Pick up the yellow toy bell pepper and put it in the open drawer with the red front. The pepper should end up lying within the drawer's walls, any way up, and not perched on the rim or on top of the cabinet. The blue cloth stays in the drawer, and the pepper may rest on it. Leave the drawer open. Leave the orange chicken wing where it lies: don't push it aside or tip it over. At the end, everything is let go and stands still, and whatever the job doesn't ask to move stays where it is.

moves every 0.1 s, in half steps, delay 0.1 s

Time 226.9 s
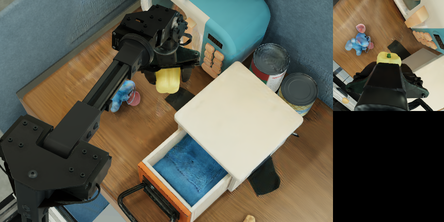C566 R500687349500600498400500492040

R510472462503530497500
R512482451504534499500
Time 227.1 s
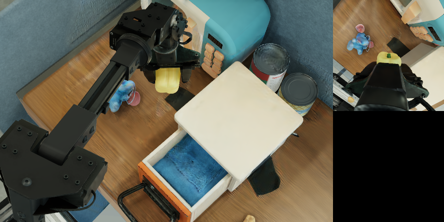C566 R501684345501600498400501503040

R514490444502534499500
R513492447502534499500
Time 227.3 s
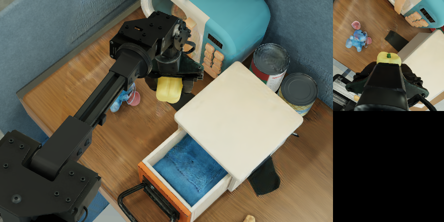C566 R502684341501600498401501512040

R512496445502534499500
R513498442502534499500
